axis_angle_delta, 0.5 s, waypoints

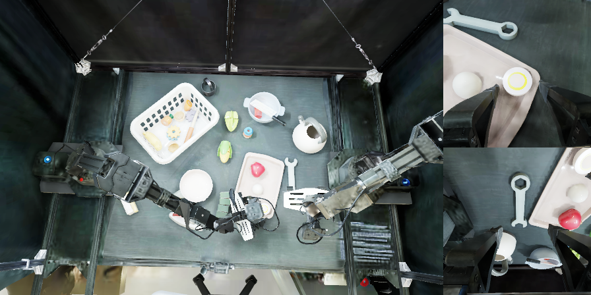R -76 -239 129, 30 0 -95, -1 100 0, 59. L -129 -128 25, 26 -78 -57, -94 -33 2, 53. Camera -233 18 1056, 30 0 -95, 3 -100 1

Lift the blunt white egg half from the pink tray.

right position: 0.0 0.0 0.0; rotation: -0.53 0.28 0.80 0.2; gripper: 5.9
left position: 0.1 0.1 -0.1; rotation: 0.02 0.96 0.27 0.4; gripper: 2.0
